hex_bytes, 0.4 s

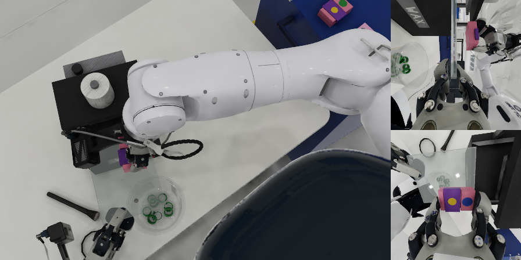R -127 811 221, -27 96 -8, -22 2 98, 74. L -152 873 106, 41 -1 91, 0 -100 -1, 9. Camera 1052, 0 95 31, 100 0 0

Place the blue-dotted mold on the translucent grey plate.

89D864A1480E7C17247EB800800800800800800FFF
